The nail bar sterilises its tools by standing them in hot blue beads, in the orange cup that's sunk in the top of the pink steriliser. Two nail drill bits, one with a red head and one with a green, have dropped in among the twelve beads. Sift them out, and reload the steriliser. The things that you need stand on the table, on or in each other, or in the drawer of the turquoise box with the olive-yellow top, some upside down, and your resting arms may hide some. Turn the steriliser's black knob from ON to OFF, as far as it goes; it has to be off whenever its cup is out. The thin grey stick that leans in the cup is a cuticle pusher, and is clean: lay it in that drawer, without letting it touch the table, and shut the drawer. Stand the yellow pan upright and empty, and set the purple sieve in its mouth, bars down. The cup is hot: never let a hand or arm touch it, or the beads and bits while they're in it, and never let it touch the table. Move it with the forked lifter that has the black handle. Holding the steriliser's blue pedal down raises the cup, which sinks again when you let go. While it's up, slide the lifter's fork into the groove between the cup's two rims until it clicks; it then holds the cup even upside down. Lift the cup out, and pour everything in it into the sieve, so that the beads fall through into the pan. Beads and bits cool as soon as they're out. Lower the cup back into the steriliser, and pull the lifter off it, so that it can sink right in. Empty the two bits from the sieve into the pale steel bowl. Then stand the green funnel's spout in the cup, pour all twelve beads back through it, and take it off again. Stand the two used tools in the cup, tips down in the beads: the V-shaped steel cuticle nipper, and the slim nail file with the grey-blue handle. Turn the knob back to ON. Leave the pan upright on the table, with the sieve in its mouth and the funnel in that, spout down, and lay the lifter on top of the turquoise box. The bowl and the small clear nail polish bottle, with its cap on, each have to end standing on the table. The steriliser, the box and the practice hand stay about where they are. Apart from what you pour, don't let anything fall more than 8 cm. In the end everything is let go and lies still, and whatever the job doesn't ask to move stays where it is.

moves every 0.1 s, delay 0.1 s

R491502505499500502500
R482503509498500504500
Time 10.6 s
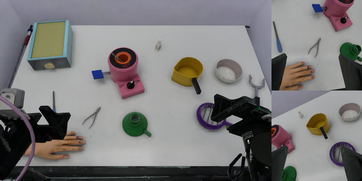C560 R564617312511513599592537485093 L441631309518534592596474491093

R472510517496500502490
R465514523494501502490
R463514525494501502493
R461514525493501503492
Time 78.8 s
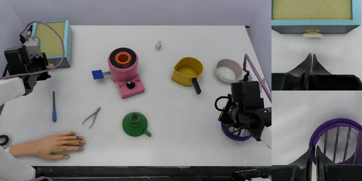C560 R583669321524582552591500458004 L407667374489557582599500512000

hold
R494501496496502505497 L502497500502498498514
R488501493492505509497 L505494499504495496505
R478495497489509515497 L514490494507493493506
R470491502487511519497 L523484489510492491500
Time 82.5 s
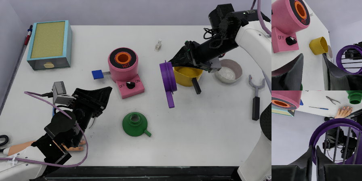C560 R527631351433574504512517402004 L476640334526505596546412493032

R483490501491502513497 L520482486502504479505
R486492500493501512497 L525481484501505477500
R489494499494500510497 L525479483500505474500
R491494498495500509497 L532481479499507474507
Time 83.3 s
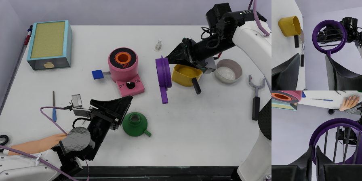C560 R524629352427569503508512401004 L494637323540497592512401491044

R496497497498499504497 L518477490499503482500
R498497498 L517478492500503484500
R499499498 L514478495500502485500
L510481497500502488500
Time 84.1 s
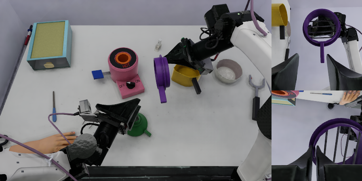C560 R522628352424565500508510401004 L500634319543493590495400494048

L511486496500502492500
L508486498501502493500
L506486499501501494500
L505486500501501495500
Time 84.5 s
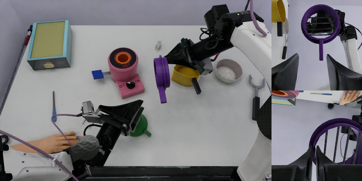C560 R522628352424565500508510401004 L502634318544492590492400495048

L505487500501501495500
L505487500501501495500
L504489500501501496500
L502494499
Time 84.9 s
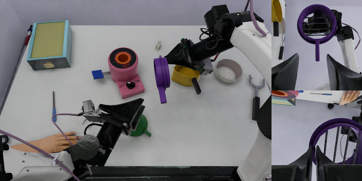C560 R522629352424565500508510401004 L503631318544490589489401494048

L501498499
hold
hold
L513497501499500500500
L524495503
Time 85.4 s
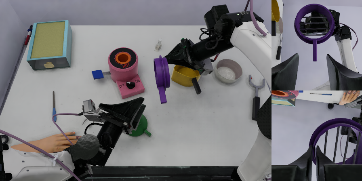C560 R522629352424565500508510401004 L504630318544489589487401494048

L523496503
L521504506497499503500
L516508508497498505500
L517507509497498504500
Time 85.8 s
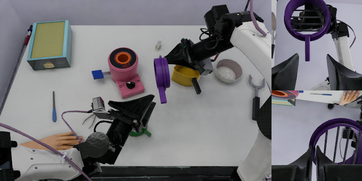C560 R522629352424565500508510401004 L511626318545487589484402494048

L516508507498499505500
L512510506498499505500
L510510505498499505500
L510509505498499504500
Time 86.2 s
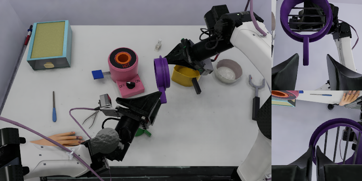C560 R522629352425566500508510401004 L516625320545488589484401494048

L510508504498499504500
L509508504498498504500
L508508504498498504500
L505509504498498504500
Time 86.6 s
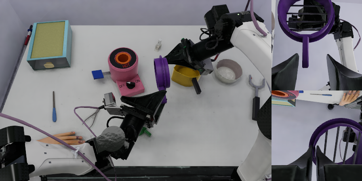C560 R522629352425566500508510401004 L519625321545488589484401495048

L502510504498499504500
L501511503499499504500
L500510503499499504500
L500510503499499504500
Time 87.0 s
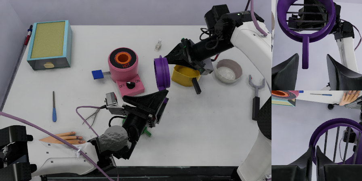C560 R522629352424566500508510401004 L520625321545489589485401495048

L500508503499499503500
L500507502499499503500
L500507502499499503500
L500504501
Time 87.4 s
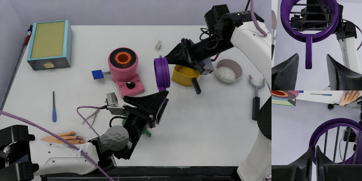C560 R522629352424566500508510401004 L520626321545490589486401496048

L499502501
hold
hold
hold
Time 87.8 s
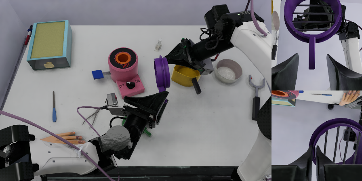C560 R522629352424566500508510401004 L520628321544491589488401496048

hold
L500499500500500499460
L500499500500500499460
L500499500500500499463
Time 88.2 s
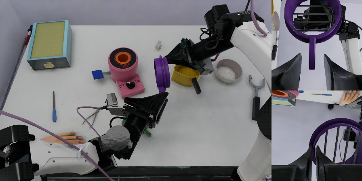C560 R522629352425566500508510401004 L520628321544491589488401496024

L500499500500500500490
L500499500500500500491
L500499500500500500491
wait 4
R500500500500500501514
R500500500500500501511
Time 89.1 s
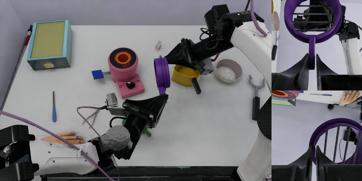C560 R522629352425566500508510401004 L520628321544491589488401496010

R500500500500500501510
L499496500
R500498501 L499495500
L499494500501500497491
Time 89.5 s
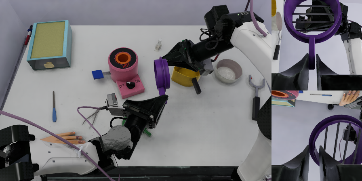C560 R522629351425566500508510401015 L520629321544493589490401497010

R504499501 L500494499
R508499501 L500494499
R518500502 L499495500
R525501502 L499496500
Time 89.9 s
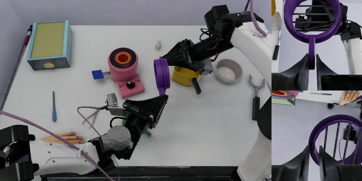C560 R522628351424565500509511401015 L520628321544493589489401497010

R530502502 L499497500
R525502501
R520502500
R515501500
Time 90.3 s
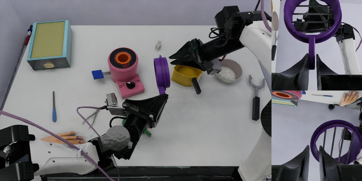C560 R530629352424565502508512401015 L520627321544491589487401496010

R515501501
R515502502
R514504503497500499500
R514505503496500499500
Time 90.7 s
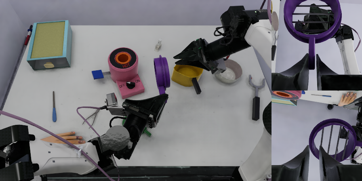C560 R533628352424565502508513401015 L520627321544491589487401496010

R513506504496500499500
R511508504496500499500
R509509504495500499500
R506509503495500499500
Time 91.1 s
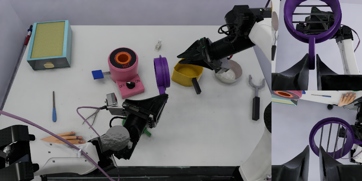C560 R535627352424565502509514401015 L520627321544491589487401496010

R505508504496500499500
R505508504496501499500
R505508504496501499500
R505508504496501499500
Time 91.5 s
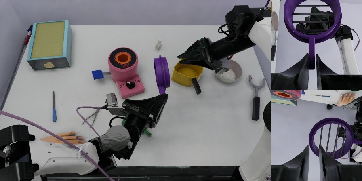C560 R536627352424565502509513401015 L520627321544491589487401496010

R504505502
R502502500
hold
hold
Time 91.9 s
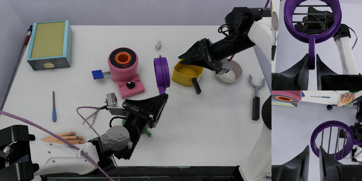C560 R537629353424565500508510401015 L520627321544491589487401496010

hold
hold
R503501500506498498500
R505503501511496497500
R510503498517493494500
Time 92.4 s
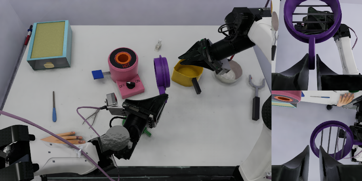C560 R537629352424565500509510401015 L520627321544491589487401496010

R514503496522492493500
R518502491526491491500
R519499489528491490500
R519498490530490489500 L503508502500500507491
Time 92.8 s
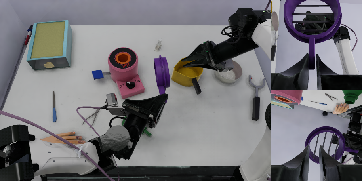C560 R541631351428569505517525405015 L520627321544491589487401496010

R519499492530490488500 L505516504501499514491
R520502493529489487500 L509519509502499521491
R520504493528489486500 L513518513503499526491
R521504494528489485500 L516515518504499528491
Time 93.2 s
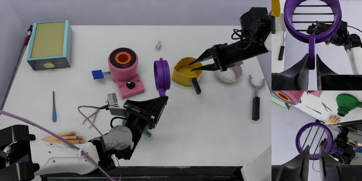C560 R546630347433573516528545415015 L521631322544496590498400496010

R521504494528489485500 L517514521504499530491
R521503494528490484500 L517517522504499531491
R521503495527490484500 L516520521503500533491
R521502496527490483500 L516520521503501533491
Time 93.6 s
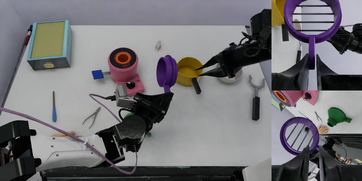C560 R551630343440576526542558430015 L526634327543504590523403494010

R522502497527490482500 L514520521503502533491
R523503497526490481500 L514518521503502532491
R523503497526490481500 L513519521502503532491
R523503498525490480500 L513518521502503532491
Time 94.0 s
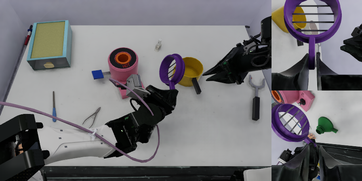C560 R556630339448577537557563448015 L531639333541514590549413491010

R523503499525490480500 L512517522502503532491
R523503499524490479500 L511517522501504532491
R523502499524491479500 L510518522501504532491
R524502500523491478500 L509518521501505532491
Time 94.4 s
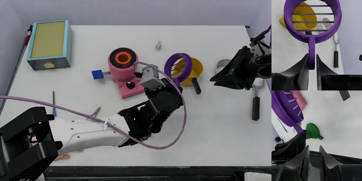C560 R562630336456577547571561466015 L536643338539524589570430488010

R524501500523492478500 L509518521500506532491
R524501501523492478500 L508518521500506532491
R525501501522492477500 L508516521500506531491
R525500502522492477500 L506516521499507531491
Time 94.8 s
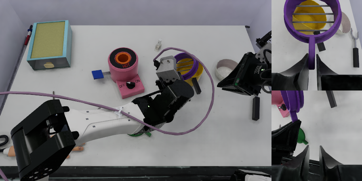C560 R567631332465575556584552483015 L541648344536535587586451484010

R525499503522493476500 L506517520499508531491
R524499502520494477500 L506515521499508530491
R523499501520495477500 L506514522499508529491
R523497502519495478500 L506512521499507526491
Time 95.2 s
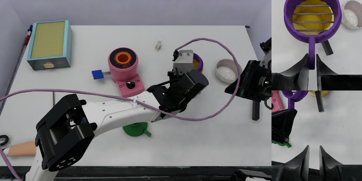C560 R572631328474571566593536497015 L546652350532544584594474477010

R522498504517496479500 L504510519499506523491
R521497506515497481500 L502508516499505520491
R516498510512498486500 L497505511499504515491
R515499509511499487500 L497502510499503511491
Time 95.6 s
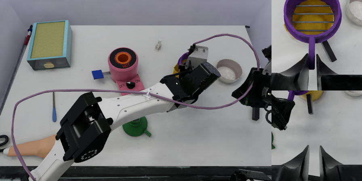C560 R576631326482566572598520506015 L551655354529550581595492471010

R514498508510499488500 L496499510500502507491
R514498506511500488500 L500496512501501505491
R513496505511500488500 L501496513501500504491
R511497507510500491500 L500496511501500503491
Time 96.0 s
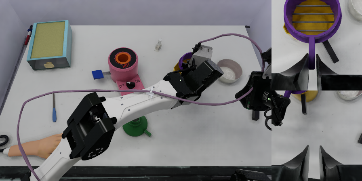C560 R579631325486564575599511509015 L551655356528553580595498469010

R511497507509500492500 L498496509
R510498507509501492500 L495497507
R509499507508501493500 L496495508
R507498508507501495500 L496495508
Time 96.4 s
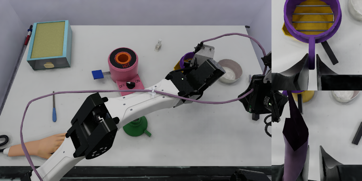C560 R580632323488562577599505511015 L552656356527554580595500468010

R506496510507501496500 L497494508
R505496511506501497500 L497495507
R505497511506502498500 L498496505
R505497511506502498500 L499499502
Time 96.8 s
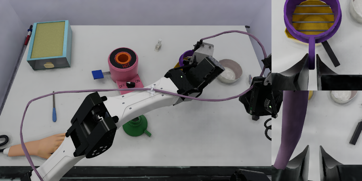C560 R581631323489561579599503512015 L551655358527553580595500468010

R504497510505502498500
R503495508505501498500
R502494506504501499500
R501496504
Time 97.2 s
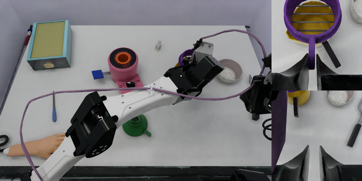C560 R582631325492558581600500510015 L551654358526553580595500468010

hold
hold
hold
hold
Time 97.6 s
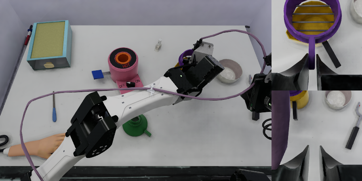C560 R583630326492557582600500509015 L551655358526553581595501469010

R499501499
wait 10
L501503500
L501506501
L501507502
L501509502
L501510502
L500510502
L500509501
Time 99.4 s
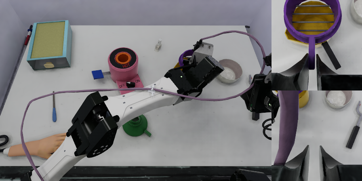C560 R582630325492557582600500509015 L552655359526553581595500469010

L499509501
L499507500
L498507500
L498506500
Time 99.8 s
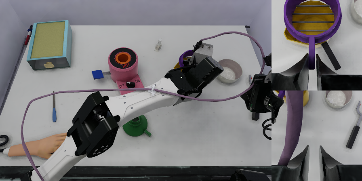C560 R582630325492557582600500509015 L552656359527553581595500469010

L498505500
hold
hold
hold
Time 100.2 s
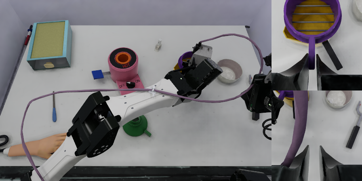C560 R582630325492557582600500509015 L551658359526553581595501469010

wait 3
L500500501
L500501501
L500504501
L500507501
L499507501
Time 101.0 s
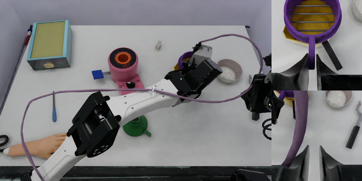C560 R582630325492557582600500509015 L551659359526553581595501469010

L500507501
L500506501
L501506502
L501506501500501500491
